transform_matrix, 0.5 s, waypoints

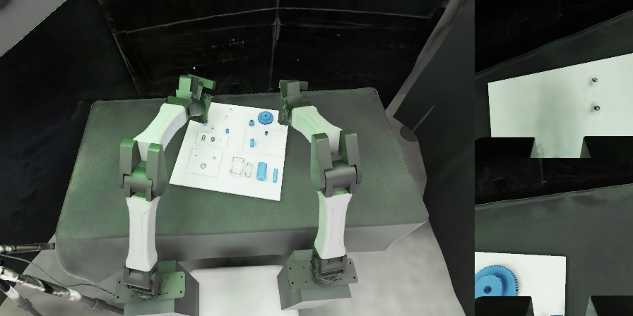R 526 -225 49, 67 -13 -73, -19 -98 0, 10. L 556 77 62, 60 -31 -73, -46 -89 0, 6. Camera -117 -12 889, 51 -2 -86, -7 -100 -2
right matrix: 0.722 -0.188 0.666 0.526 -0.138 -0.982 -0.128 -0.225 0.678 0.001 -0.735 0.049; gripper: 0.010
left matrix: 0.652 -0.458 0.604 0.556 -0.334 -0.889 -0.314 0.077 0.680 0.003 -0.733 0.062; gripper: 0.006

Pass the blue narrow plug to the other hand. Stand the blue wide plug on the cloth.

right matrix: 0.712 -0.046 0.701 0.533 -0.029 -0.999 -0.035 -0.306 0.702 0.004 -0.712 0.065; gripper: 0.003
left matrix: 0.427 -0.797 0.427 0.512 -0.572 -0.604 -0.555 0.053 0.701 -0.007 -0.714 0.111; gripper: 0.000
